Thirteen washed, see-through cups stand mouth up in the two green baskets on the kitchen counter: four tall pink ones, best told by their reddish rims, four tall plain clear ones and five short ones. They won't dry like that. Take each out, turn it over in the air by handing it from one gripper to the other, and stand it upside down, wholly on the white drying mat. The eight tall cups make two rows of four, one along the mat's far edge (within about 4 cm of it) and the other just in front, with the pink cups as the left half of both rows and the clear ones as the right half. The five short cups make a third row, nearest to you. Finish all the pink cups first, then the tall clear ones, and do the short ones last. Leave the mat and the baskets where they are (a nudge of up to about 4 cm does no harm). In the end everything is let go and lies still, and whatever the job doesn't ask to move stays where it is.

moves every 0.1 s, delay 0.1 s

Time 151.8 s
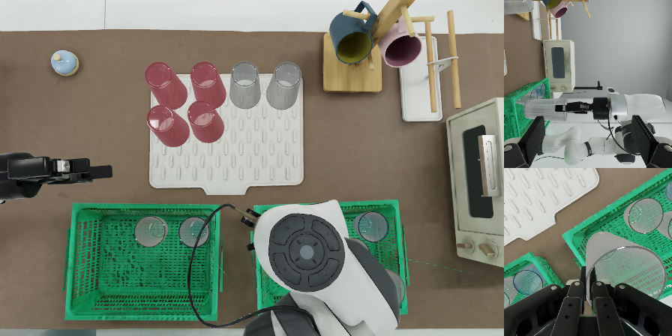C584 R518665240498600498588500453006e595585149 L449638267599503510503400500087e395586153

R498458512503495516494 L514495505500496497500
R494457515505495519494 L515495506500496497500
R494467513504496515494 L513495505500496497500
R495469515504495516494 L514494505500497497500
R492469517504494519494 L515495506500496497500
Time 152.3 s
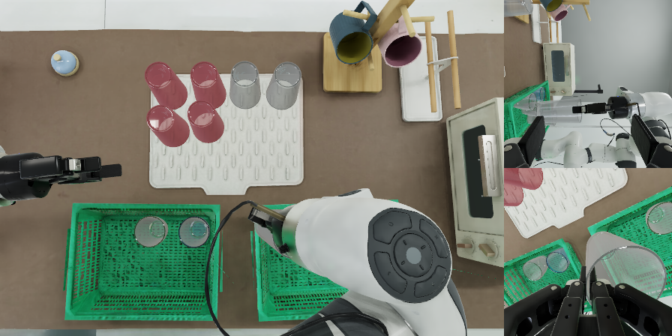C584 R516651244477597501589522459006e599584143 L453638268599503512503400500087e396585151

R490470521505493523494 L516495506500496497500
R491473523506493524494 L518495506500496497500
R491480523506493524494 L518495506500496497500
R490485521506492524494 L518495506500496496500
R488491519505492524494 L518495506500495496500
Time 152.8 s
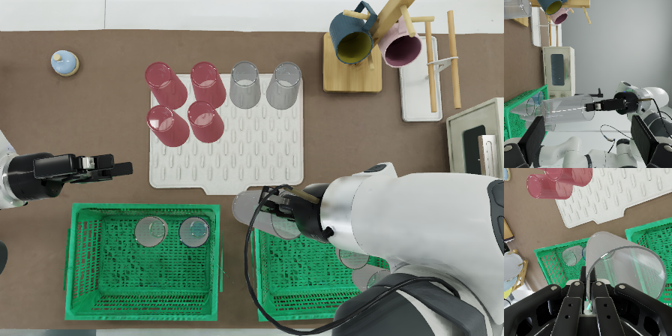C584 R512641252447585504580551470006e601584143 L458638269599503515503400500087e396585150

R487494519505492525494 L518495506500495497500
R485497520505492525494 L518495505501496497500
R483500522505492525494 L518495505501496497500
R481502524505491524494 L517495505501496497500
R480502525505491524494 L517496506501496497500
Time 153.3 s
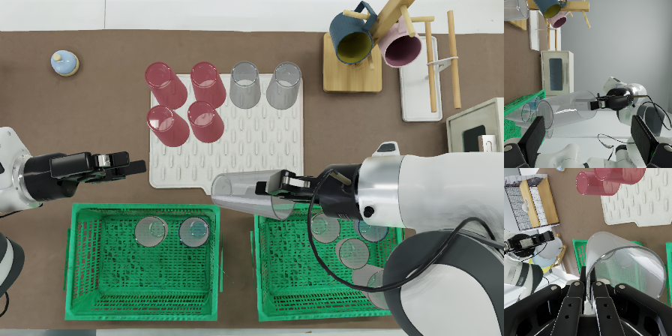C584 R510637259421561504560578482006e602584146 L464638270598503518503400501087e397585149

R479502524505490524494 L516496505501497497500
R479500522504489525494 L515496505501497497500
R480498520504488525494 L513497505502497497500
R481496520505488525494 L512499505502497497500
R482494519504489522494 L510506505502497497500
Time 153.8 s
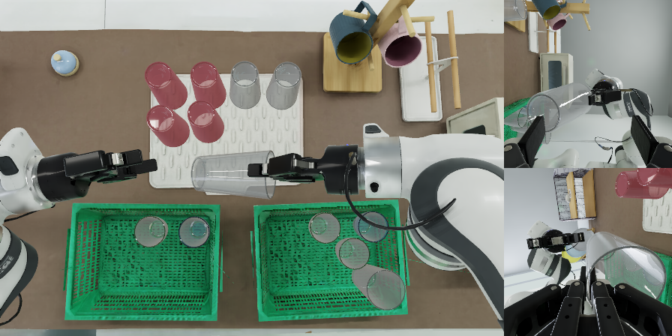C584 R506639267406533500533594493006e600586156 L469638271598503520502400502087e398585149

R484494517503490518494 L508511505502498498500
R486494514502492514494 L507513505502498498500
R487494511502493510494 L506513506502498497500
R489494507501494508494 L506513508501498497500
R490493505501494506494 L506513509501498497500
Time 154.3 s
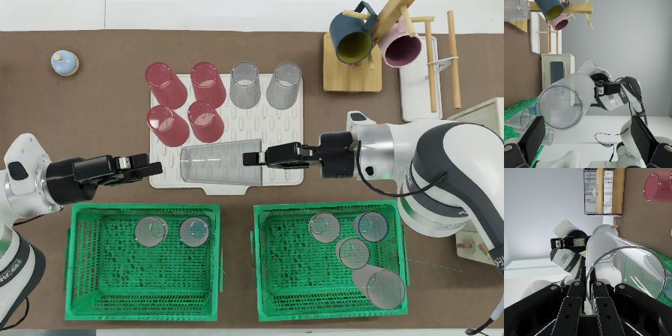C584 R504639271401514496514599499006e598588165 L470641270598503521502400502087e398585149

R491493504500494505494 L506513510501499498500
R491494504500495505494 L507512511502499498500
R491495505500495505494 L507511511502499497500
R491497504500495504494 L507510511502499497500
R491497504500495503494 L506507510502499497500
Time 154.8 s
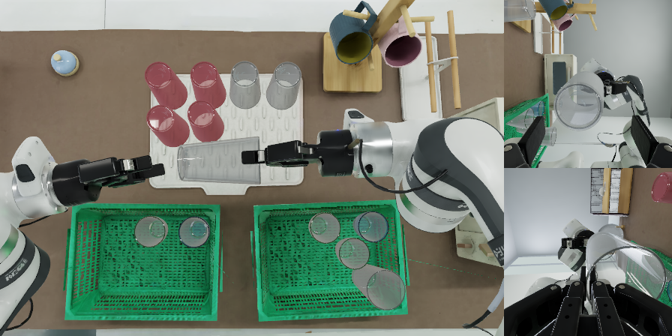C584 R503638271401510495510599500006e597589167 L470645270598503522503400502087e398585150

R491497504499495503494 L506504510502499497500
R491496504499495503494 L505502509502499497500
R492496503499495503494 L505501509502499497500
R492497503499495502494 L505502509501499497500
R492497503499495502494 L505502509501499497500
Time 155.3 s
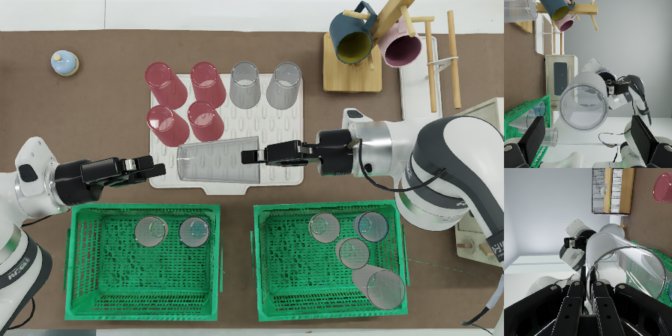C584 R503638271401509494509600501006e597589168 L470646270597503522503400502087e399585151

R492497503499495502494 L505501509501499497500
R492497503499495502494 L505501509501499497500
R492497503499495502494 L505501509501499497500
R492497503499495502494 L505501509501499497500
R492498504499496501494 L505501509501499497500
R494499504 L505502508
R495500502 L504502507
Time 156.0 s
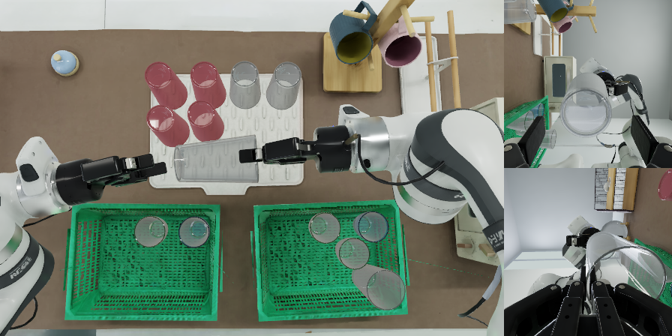C584 R502638272401507491507600501006e597590170 L471646271597502523502400502087e399585151

R497499500 L503500505
R498498498 L502498504
R498497497 L501496502
R498497497 L500496502
R498497497 L500496501
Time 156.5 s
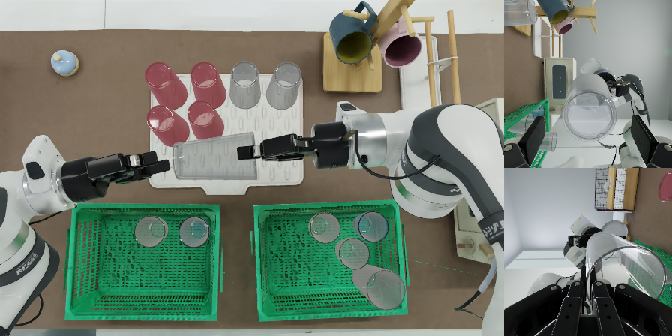C584 R502638273401507491507600501006e596591171 L472648272597501524501400501087e400586153

R498497497 L500496501
R499498497 L500496501
R500499498 L500496501
R500499498 L500496501
R501499498 L500497501
R501499498 L499498501
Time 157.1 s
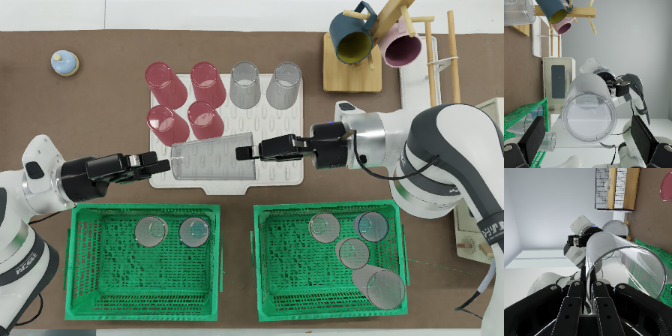C584 R501638273401507490507600501006e596591171 L472647272597501523501400501087e400586153

R501500498
R501500498
R501500498
R501500498
R501500498
R501500498
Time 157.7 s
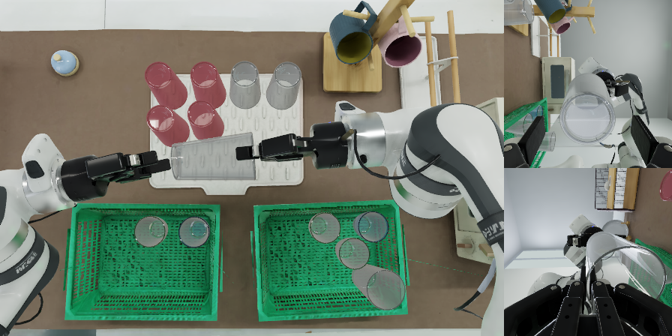C584 R501638273401507490507600500006e596591171 L472647272597501523500400501087e400586153

R501500498
R501500498 L510500502
R501500498 L521501504500501501500
R500500498 L531501505
R500500498 L537502506
R501500498 L532504506
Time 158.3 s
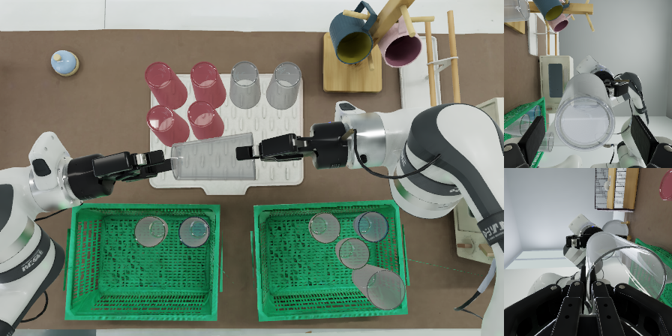C584 R501637273401507490507600500006e596591171 L476646272598500522500400500087e401586155

R501500498 L525504505
L514503504500499502460
R501500498 L506502503500498502460
L502502503500498502460
L501501502500498501460
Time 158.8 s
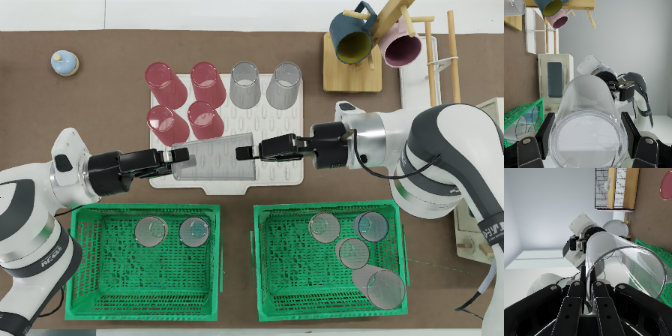C584 R501637273401507490507600500006e596591171 L483646273598500520500400501069e403586157

L500501501500498501460
L499501501500498501460
R501501498500500500525 L499501501
R502501498500500500525 L498501501
R506501499500500500525 L495501501
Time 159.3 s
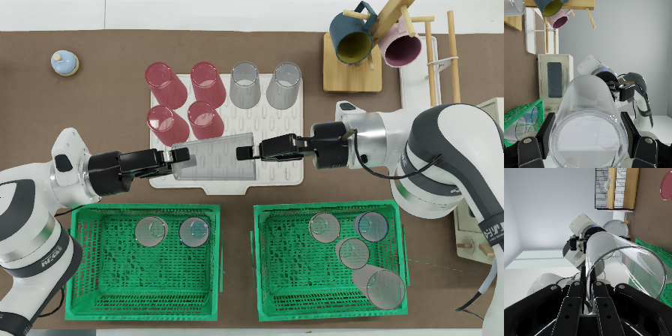C584 R501637273401507490507600500012e596591171 L483646273598500520500400501069e403586157

R510501500500500500513 L492501500
R524501502 L492501500
R536501503 L493500498
R546500503500501499500 L496501497501500507490
R550500502500501497500 L499501497501501512490
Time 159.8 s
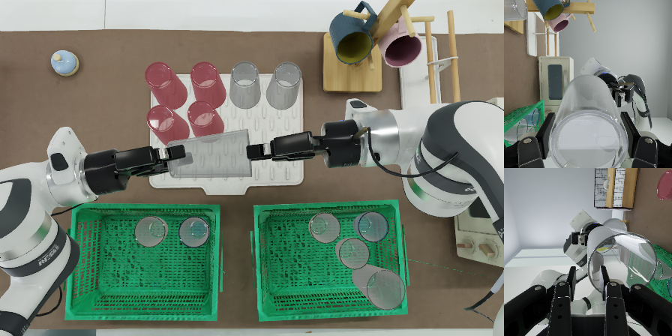C584 R507636273401508489508600501031e597590170 L481647275598500522500400501069e403586157

R549501494502500491500 L503501499502502520490
R545501487503499485500 L507498502501503525490
R539501476504498480500 L513494505501503528490
R535499468505498478500 L517491508501502528490
R524500473504499484500 L514491507501501521490
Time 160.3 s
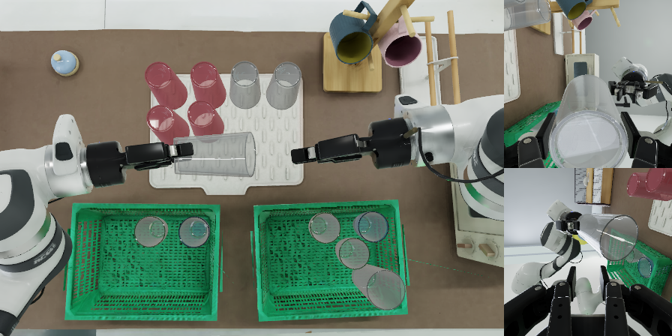C584 R525636270404526487526596505031e602588165 L483650276596524518524403499069e403586156

R522503471505500484500 L515493508501500520490
R522510467505500483500 L514498510501501521490
R519512471504501485500 L513500512501500520490
R518513468505501484500 L515501516501500520490
R519515464505500483500 L517504519502500521490
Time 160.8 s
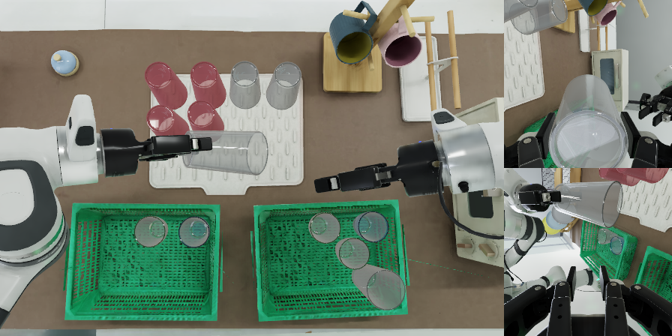C584 R535636259414549485547587511031e606585151 L488649279587547514548412496069e406587157

R517515467505500484500 L516504519502500519490
R518517466505500484500 L517505520502500520490
R520521466506500483500 L517508521502500521490
R519522468505499484500 L516507521503499519490
R519525467505499484500 L517509522503499519490
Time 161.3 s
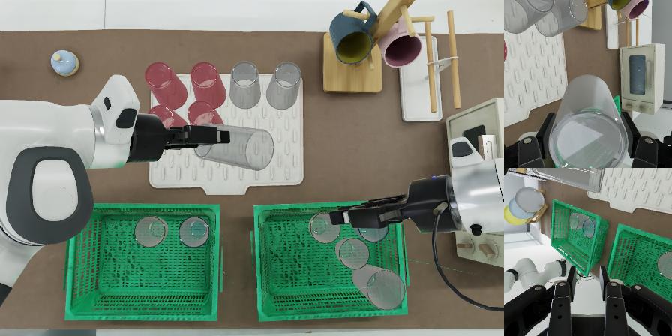C584 R543640246428568486566573517031e608584138 L493653283573567511568427494069e410589163

R519528467506499483500 L518512522504499519490
R519529468506500484500 L517513521504500519490
R519531467506500484500 L518515522504500518490
R520533466506499483500 L518516522504500518490
R521534466506499483500 L517518521503500519490
